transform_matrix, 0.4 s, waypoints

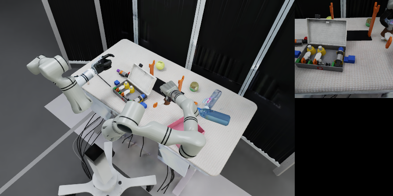R 380 -156 162, -12 10 -99, 38 92 5, 16, tips -15 99 105, -32 115 132, -29 87 77, -41 86 60, -60 81 54. L 335 230 279, 38 -63 67, 87 49 -3, 51, tips 20 88 120, 43 130 141, 36 84 80, 49 85 63, 64 81 53. Camera -328 -574 1150, 50 40 -77, 63 -78 0
right matrix: -0.915 0.384 -0.121 0.380 0.373 0.922 0.103 -0.156 0.151 0.050 -0.987 0.162; gripper: 0.016; thumb: -0.015 0.099 0.105; index: -0.032 0.115 0.132; middle: -0.029 0.087 0.077; ring: -0.041 0.086 0.060; little: -0.060 0.081 0.054
left matrix: 0.307 0.871 0.383 0.335 -0.599 0.489 -0.634 0.230 -0.739 -0.035 0.672 0.279; gripper: 0.051; thumb: 0.020 0.088 0.120; index: 0.043 0.130 0.141; middle: 0.036 0.084 0.080; ring: 0.049 0.085 0.063; little: 0.064 0.081 0.053

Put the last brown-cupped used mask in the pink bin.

right matrix: -0.853 0.506 -0.125 0.374 0.485 0.859 0.165 -0.300 0.191 0.080 -0.978 0.110; gripper: 0.000
left matrix: 0.308 0.871 0.382 0.335 -0.599 0.489 -0.634 0.230 -0.739 -0.034 0.672 0.279; gripper: 0.058; index: 0.043 0.129 0.141
